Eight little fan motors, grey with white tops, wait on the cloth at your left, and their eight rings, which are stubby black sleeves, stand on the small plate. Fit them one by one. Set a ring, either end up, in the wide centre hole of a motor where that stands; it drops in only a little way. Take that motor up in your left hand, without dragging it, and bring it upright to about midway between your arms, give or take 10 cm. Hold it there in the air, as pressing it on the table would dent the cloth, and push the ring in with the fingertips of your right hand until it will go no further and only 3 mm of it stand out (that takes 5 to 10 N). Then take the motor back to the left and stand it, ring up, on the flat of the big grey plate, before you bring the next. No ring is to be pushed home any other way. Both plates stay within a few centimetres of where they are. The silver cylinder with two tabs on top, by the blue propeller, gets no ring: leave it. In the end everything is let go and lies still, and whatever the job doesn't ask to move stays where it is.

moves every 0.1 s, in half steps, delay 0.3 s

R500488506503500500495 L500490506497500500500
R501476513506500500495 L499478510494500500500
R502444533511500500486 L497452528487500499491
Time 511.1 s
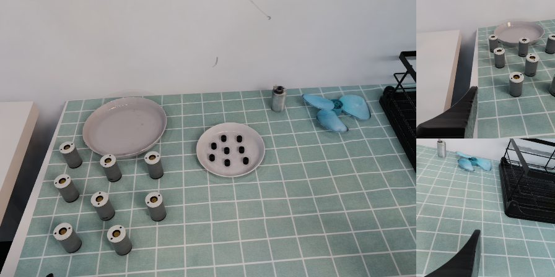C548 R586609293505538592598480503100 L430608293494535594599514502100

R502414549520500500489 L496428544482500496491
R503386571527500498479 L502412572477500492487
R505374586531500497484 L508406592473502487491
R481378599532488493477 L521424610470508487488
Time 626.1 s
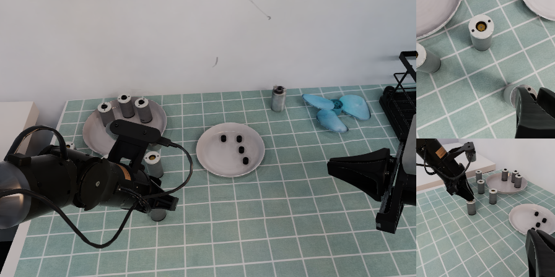C548 R534595323418532548551501586000 L469627335519587546592500462011

hold
hold
hold
hold
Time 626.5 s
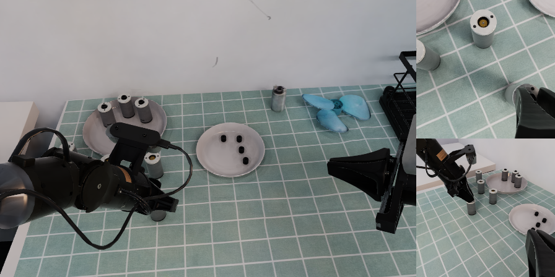C548 R534595323418532548551501586000 L469629335519587546593499463011

L500500500500502500533
L500500500500502500533
L500500500500502500522
L501498499500500500505
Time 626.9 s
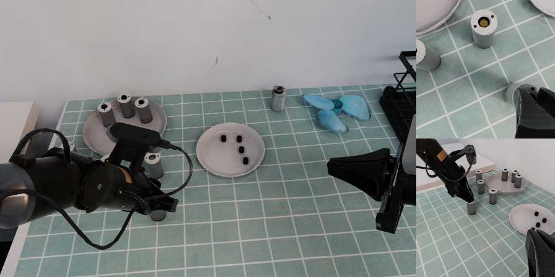C548 R534595323418532548551501586000 L468629335518587546593500463021

hold
hold
hold
L500504500506500497500
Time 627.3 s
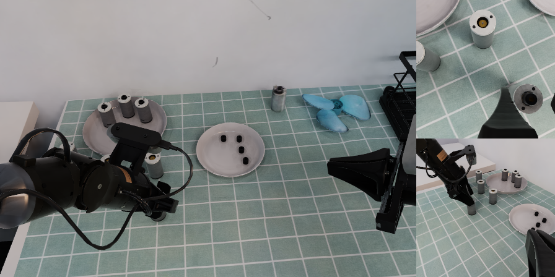C548 R534595323418532548551501586000 L468629335519587545593500462043

L500508500511500494500
L501516501524500490500
L503518503530502487500
L503510506528500489500
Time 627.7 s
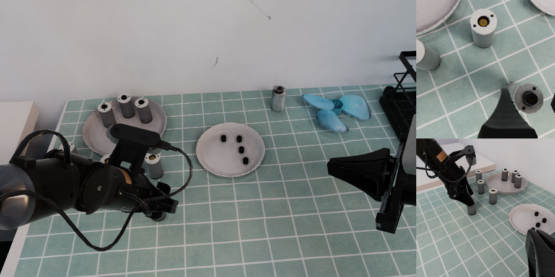C548 R534595323418532548551501586000 L468630334519586547593500462043

L504508507524500490500
L504510507524500490500
L503512506524500490500
L503510503520500491500
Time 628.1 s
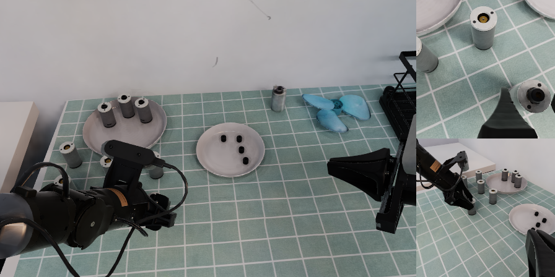C548 R534595323418532548551501586000 L468633334524577559593500462043

L503508503518500493500
L501508504518500493500
L503506503514502494500
L501502501508500497500
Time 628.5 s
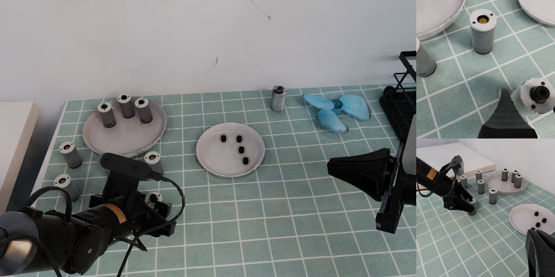C548 R534595323418532548551501586000 L469635335528569567593500462043

hold
hold
hold
hold
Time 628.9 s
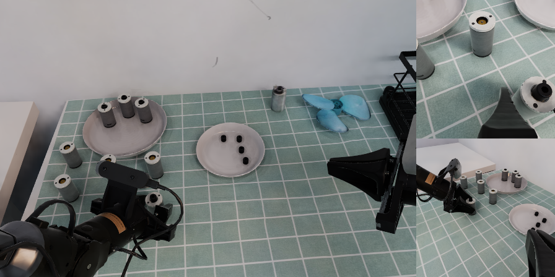C548 R534595323418532548551501586000 L469636335529564571592500462043

L500500500500500500470
L500500500500500500470
L500500500500500500482
L500500500500500500485
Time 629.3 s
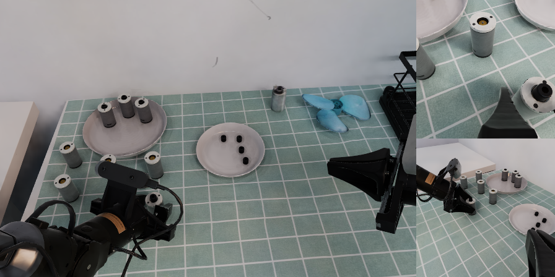C548 R534595323418532548551501586000 L469636335529564571593499462031

L500500500500500500485
L500500500500500500485
L500492500
L500484500
R489502503500496500500 L503462500
R477502506500492500500 L506442500500502500490
R449504512500482500500 L528420503504508499490
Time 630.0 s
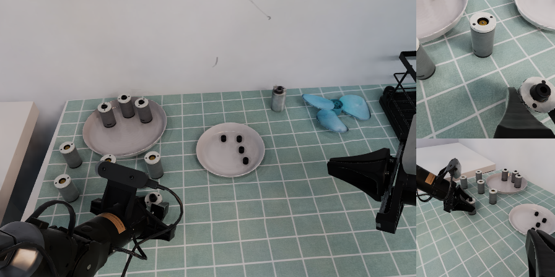C548 R534595323418532548551501586000 L469636335529564571593499462030

R425506519500474500500 L550406504508514497490
R397510525500468500500 L585410499510524496490
R379512526500462500500 L607416494510530496490
R377516525499464499500 L623432489510534496490
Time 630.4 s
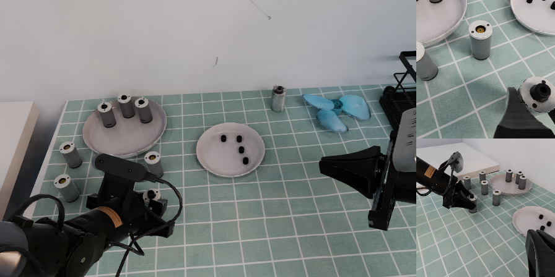C548 R530595324416532544546501589000 L470630334530566569592499461030

R381518523499468499500 L627442488510534496490
R403522513497474497500 L609456492510528496490
R419524508497480497500 L590472494506522497490
R446524503497488497500 L559484497504514499490
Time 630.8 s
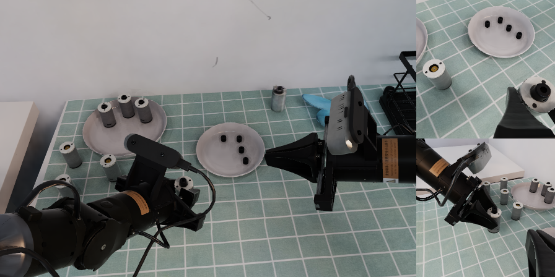C548 R510597329408531525526500597000 L489619332544563565583499445030

R463520500497492497500 L540488500504510499490
R480516500 L523486503504506499490
R489510503 L516484507
R493510501 L513480507
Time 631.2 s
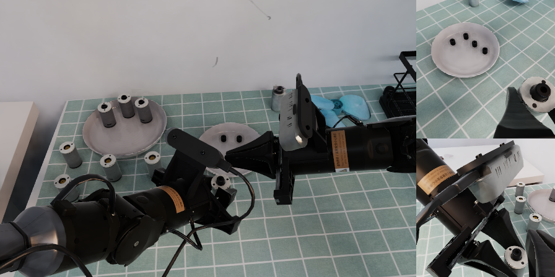C548 R499599330406531516517501599000 L500618330550562561577500437030

R494510503 L513480507
R493510501 L510480507
R493510501 L510480507
R493510501 L510482507
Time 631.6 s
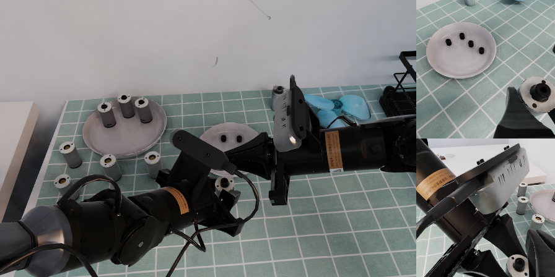C548 R499599330406531516517501599000 L500619330550562560577500436030

R496510501 L510482507
R496510501 L510480507
R496508501 L510480507
R496506501 L510480507
R497506500 L510480507
R497506500 L510480507
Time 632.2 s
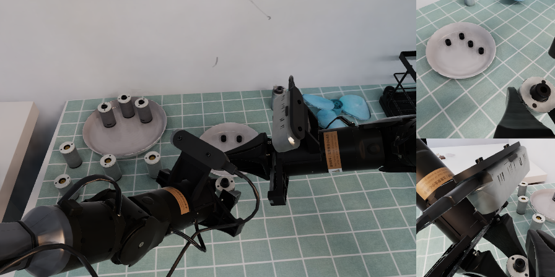C548 R498600330406531516517501599000 L501619330550562560577499436030

R497506500 L510480507
R497506500 L510480507
R497508500 L509484506
R497506500 L504490501
R497506500 L501494501
R497504500 L500496500
R497504500 L500496500
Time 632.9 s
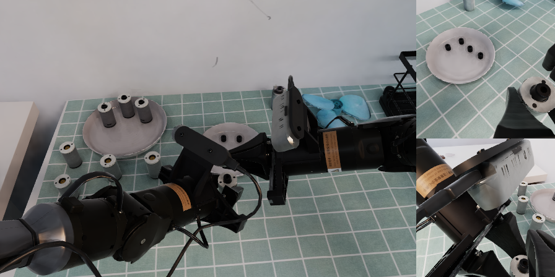C548 R498600330406531515517501599000 L502617331551561561577500436030

R497504500 L500496500
R497504500 L500496500
R497504500 L500496500
L500496500
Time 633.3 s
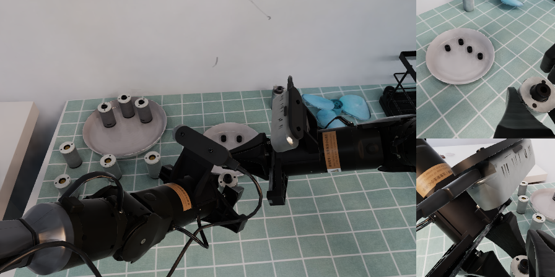C548 R498600330406532515517501599000 L502617331551561561577500436030

L500494500
L500496500
L500496500
L500496500
R501512499 L500496500
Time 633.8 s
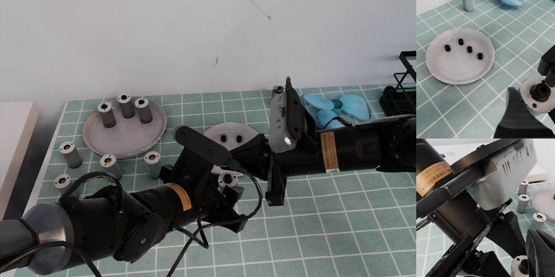C548 R498601330407532515516501599000 L502617331551561561577500436030

R500522497 L500496500
R499526496 L500496500
R500524494 L500496500
R501526496 L503490503503500497490
R504528496499500499500 L504484504
R506538494499500496500 L506474508506500494490
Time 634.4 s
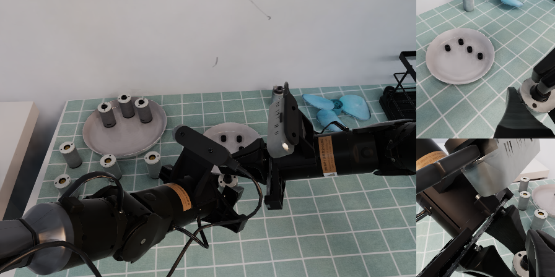C548 R498604330407533515516501599000 L502617331551561561577500436030

R507544493497500494500 L509466511508500491490
R510556490494500492500 L513454515513500490490
R513568490493502487500 L516444521517500486490
R515572490491502486500 L517436523520500486490
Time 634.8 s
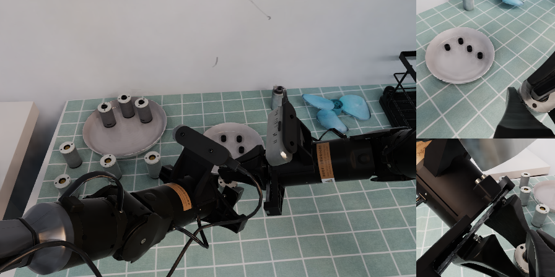C548 R498607330407533515516501599000 L502617330551561560577500436030

R517574489490502485500 L519428524520500483490
R517570489490502485500 L519428524521500481490
R517566489490504485500 L520426525521500481490
R511534494494502492500 L513448518515500487490
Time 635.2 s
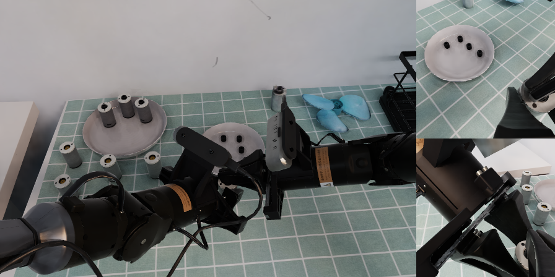C548 R498609330407533514515500599000 L501618330550562560576500435030

R506504497497502497500 L509470511510498493490
R503490497497502500500 L504478507506498494490
R500478500500502503500 L501488504504500496490
R504460501 L501486504
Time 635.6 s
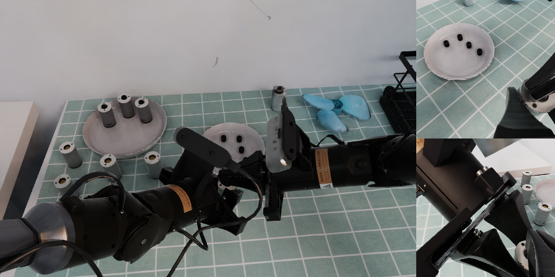C548 R498609329407533515516501599000 L501618330550563559576500436030

R504442501 L501486504504500496490
R531434511503508503500 L500488506
R558438524501514501500 L499488504
R552460521501514501500 L499488504
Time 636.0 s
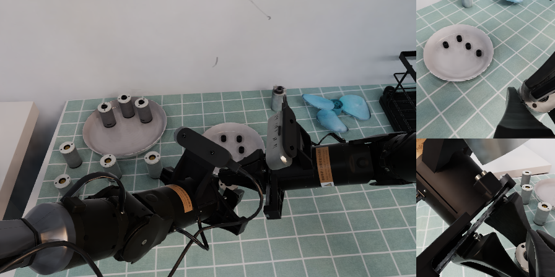C548 R498606329407533515516502599000 L502618330551562559576500435030

R534480511500508500500 L499488504
R514494500 L499488504
R507496496 L499488504
R508494497 L499488504
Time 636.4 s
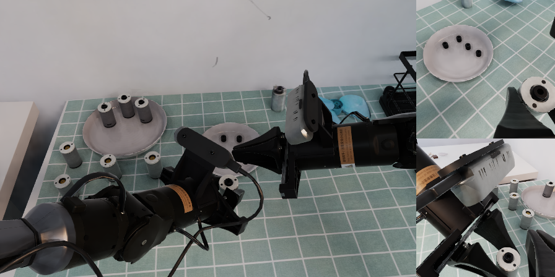C548 R503599332407532520521501598000 L502618330551562559576500435030

R507494499 L499488504
R507494499 L499488504
R507494499 L499488504
R507494499 L499488504
R507494499 L499488504
R507494499 L499488504
R504496499 L499488504
L499488504
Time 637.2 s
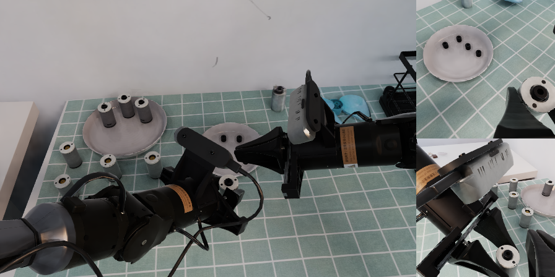C548 R504599332408533520522501598000 L502618330551562559576500435030

L499490504
L499492504
L499494504
L499494504
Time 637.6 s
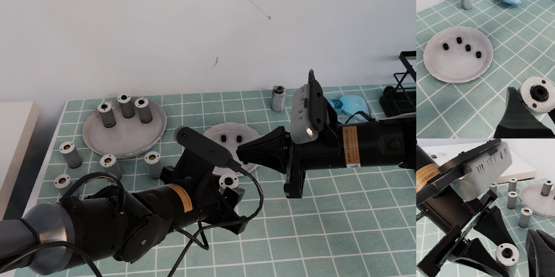C548 R505599332408532520522501598000 L502617330551562560576500435030

L499494504
L499494504
L499494504
L499494504
L499494504
L497494503
L499494501
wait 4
R510498496500502500500 L490498513500496500490
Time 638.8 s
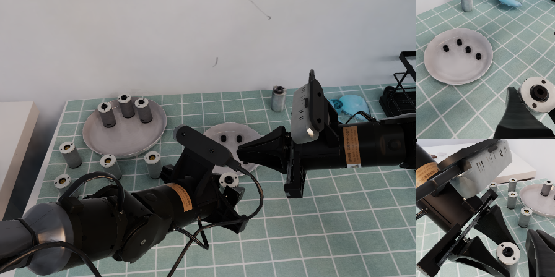C548 R505599332408532521522501598000 L502616330552561560576500435030

R521496493500506500500 L479500524500492500490
R547496487500514500500 L454498553499482501490
R566494481501520501500 L433500574499474501490
R592492475501526501500 L410504600496466501490
R606490472501532501500 L396512611493462504490
R603488472503532500500 L386514618489460503490
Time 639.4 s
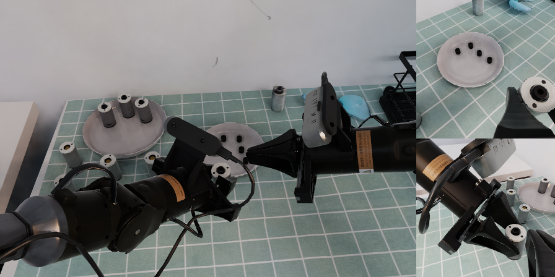C548 R511598329409533526528502596000 L496614338547559566581500442030

R593490474501530499500 L385516620490462504490
R568492480500524500500 L385516620489462503490
R547496487500518500500 L386516618489464503490
R524502493500508500500 L386522612490468501490
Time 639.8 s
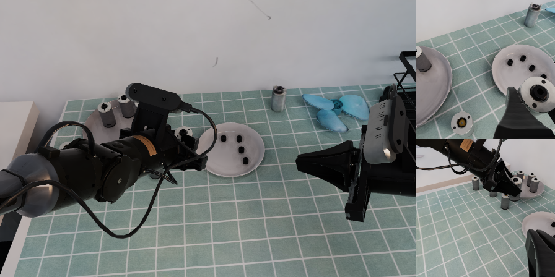C548 R528596324415532542544501590000 L479613358531560574592500461030

R511502500 L386526607490470501490
R504502501 L397544587490474501490
L409558573490478499490
L432578549491484497490
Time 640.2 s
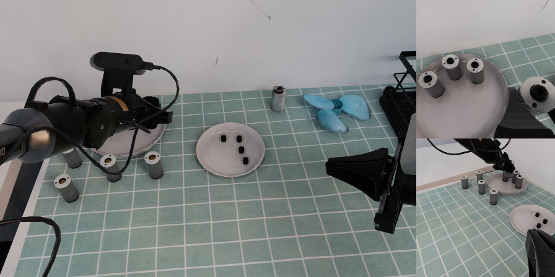C548 R534595323418532548551501586000 L460613379516561578598500480030

L449590534493488499490
L472590520494494500490
L486582514
L494560509
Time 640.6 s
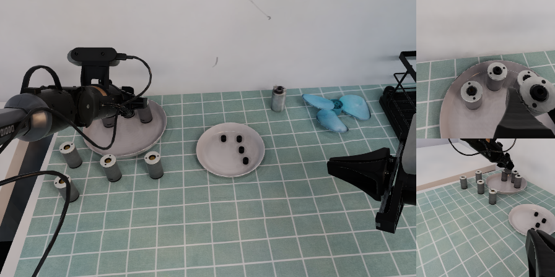C548 R534595323418532548551501586000 L447623389508564577600500490030

L496544507
L497532503
L500528500
L501526499
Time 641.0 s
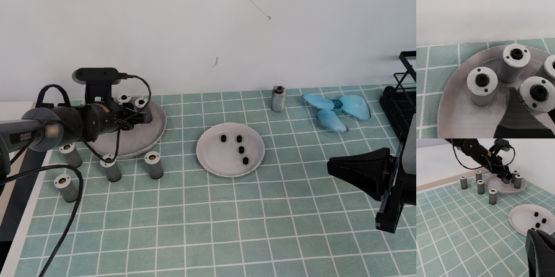C548 R534595323418532548551501586000 L445633391506564576600500492030

L503524497
L501524496
L503522494
L503520494
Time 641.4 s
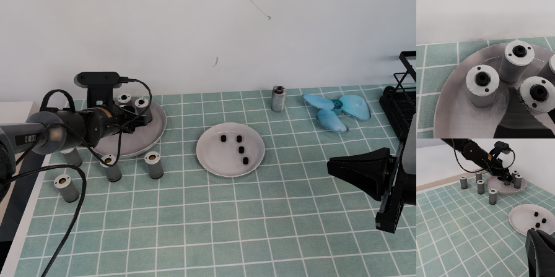C548 R534595323418532548551501586000 L445635391507563577600500491030

L503520494
L503520494
L503520494
L503518494
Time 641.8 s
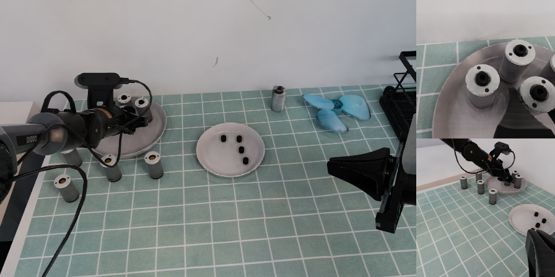C548 R534595323418532548551501586000 L445635391507563577600500491030

L503518494
L500516494
L501514496
L501514496
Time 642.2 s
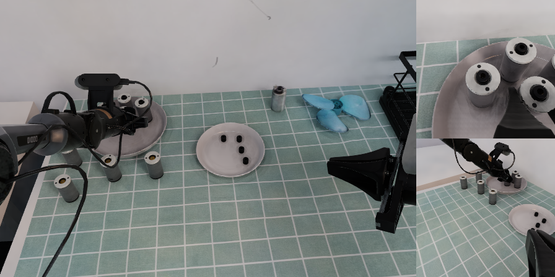C548 R534595323418532548551501586000 L445636391506563577600500492030

L503514494
L501512496
L501514496
L501514496
L501514496
L501512496
L503514494
L500512494
L500512494497500500514
L500512494497500500509
L501514496497500500505
L501516493
L500516492
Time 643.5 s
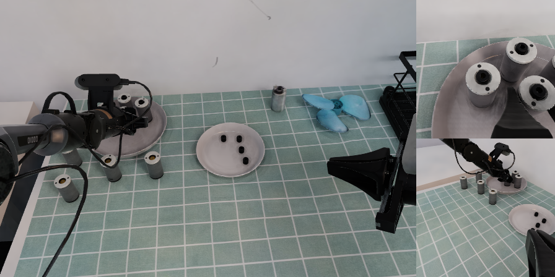C548 R534595323418532548551501586000 L445635391506563577600500492035

L500516492
L500518492
L500508486
L500500480
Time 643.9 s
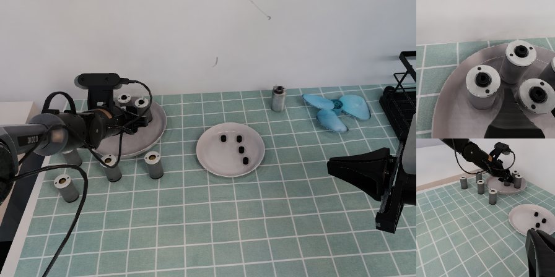C548 R534595323418532548551501586000 L445635392506562578600500492038

L498476467
L498452456
L507438448492502500500
L517436446489504500500
L546454453479510502500
L576472460472516503500
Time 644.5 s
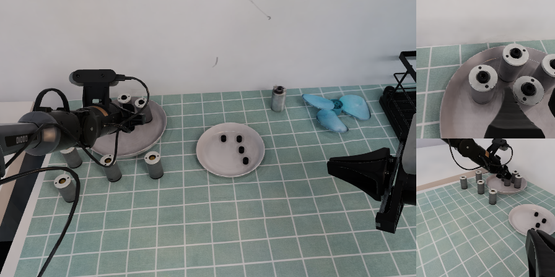C548 R534595323418532548551501586000 L445629388506562578600500492038

L612494472465524504500
L631504484460528506500
L639516488459528510505
L638532485458528512505
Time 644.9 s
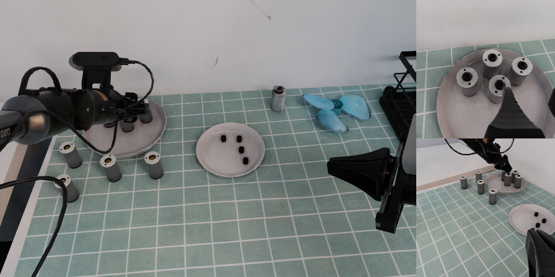C548 R534595323418532548551501586000 L452619383510568573599500486038

L629548481462526513500
L620556478469524512500
L603568475477522509500
L590576474483520509500
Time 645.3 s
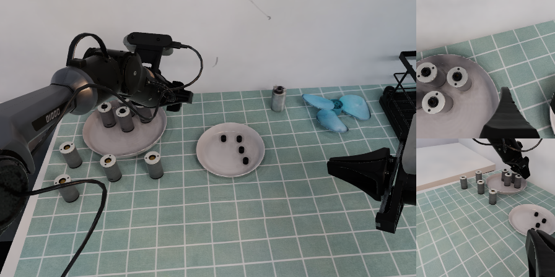C548 R534595323418532548551501586000 L478618384519580556595499469042

L571574477489516506500
L556568480492512506500
L535550484493508504500
L523536491496506504500
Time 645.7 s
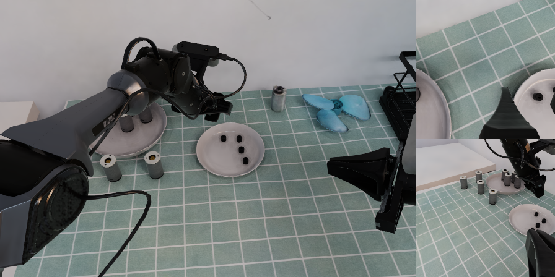C548 R534595323418532548551501586000 L494628382522585548591499459042

L510522493
L506514494
L503512494
L503512494
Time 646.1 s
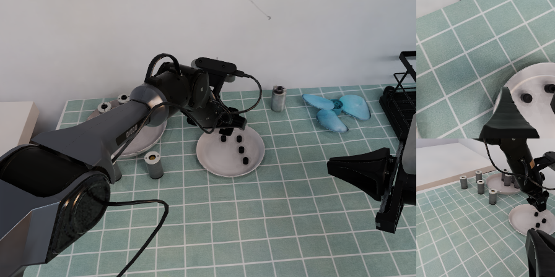C548 R534595323418532548551501586000 L498633380523586545590499456042

L501512493
L503512491
L503512491
L503512491
L503514491
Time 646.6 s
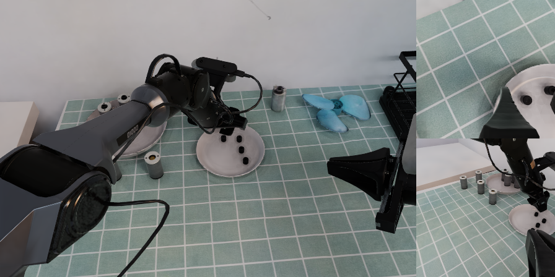C548 R534595323418532548551501586000 L499633380523586546590499456042

L503512491
L503512491
L503512491
L503512491
L507520490
L510526487497504503500
L508528489497504503493
L507528490499504501493
L503528491499502501491
L501528493497500503494
L499524493497500503493
